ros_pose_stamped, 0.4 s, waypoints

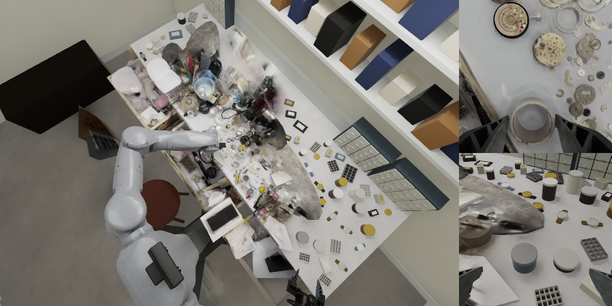R 371 -393 204, 78 32 -54, 40 -92 4, 82. L 413 337 22, 8 14 -99, 86 -51 0, 36. Camera 262 -3 1187, 17 22 -96, 79 -61 0
right_pose: {position: {x: 0.3706, y: -0.3933, z: 0.2043}, orientation: {x: -0.858, y: -0.186, z: -0.472, w: 0.081}}
right_gripper: {position: 0.0822}
left_pose: {position: {x: 0.4132, y: 0.3372, z: 0.0223}, orientation: {x: -0.867, y: -0.492, z: -0.069, w: 0.039}}
left_gripper: {position: 0.0361}

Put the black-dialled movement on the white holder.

left_pose: {position: {x: 0.4130, y: 0.3369, z: 0.0400}, orientation: {x: -0.866, y: -0.494, z: -0.069, w: 0.040}}
left_gripper: {position: 0.0441}
